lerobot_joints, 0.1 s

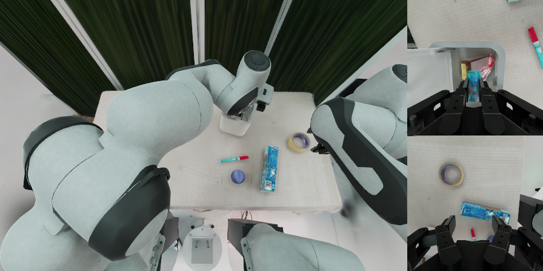R joints -8 -31 -11 -150 -6 120 31, 351 -374 279, 0 0 -100, -100 0 0, 60. L joints -32 18 -6 -111 8 139 18, 523 -141 195, 17 -5 -99, -94 28 -17, 15. Camera 109 2 873, 39 1 -92, 3 -100 0
{"right_j1.pos": -8.1, "right_j2.pos": -30.9, "right_j3.pos": -10.6, "right_j4.pos": -150.4, "right_j5.pos": -6.2, "right_j6.pos": 119.8, "right_j7.pos": 30.8, "right_grip.pos": 71, "left_j1.pos": -32.1, "left_j2.pos": 18.5, "left_j3.pos": -5.9, "left_j4.pos": -111.4, "left_j5.pos": 8.3, "left_j6.pos": 138.8, "left_j7.pos": 18.0, "left_grip.pos": 17}

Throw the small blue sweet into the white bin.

{"right_j1.pos": -8.1, "right_j2.pos": -30.9, "right_j3.pos": -10.6, "right_j4.pos": -150.4, "right_j5.pos": -6.2, "right_j6.pos": 119.8, "right_j7.pos": 30.8, "right_grip.pos": 71, "left_j1.pos": -32.1, "left_j2.pos": 18.9, "left_j3.pos": -5.9, "left_j4.pos": -111.6, "left_j5.pos": 8.4, "left_j6.pos": 139.4, "left_j7.pos": 17.9, "left_grip.pos": 34}
